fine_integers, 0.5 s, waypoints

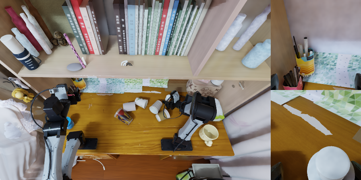R 340 -288 32, 66 62 -42, 67 -74 -4, 77. L 241 344 299, 97 14 -21, 14 -99 0, 86. Camera -150 -37 911, 54 0 -84, 1 -100 1
34003,-28799,3158,-21936,-8195,-13842,7651,24065,34428,29911,-23747,-1622,-19101,8617

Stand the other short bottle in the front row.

35140,-29184,3250,-22249,-8131,-14309,4610,24067,34427,29896,-23754,-1619,-19093,8700
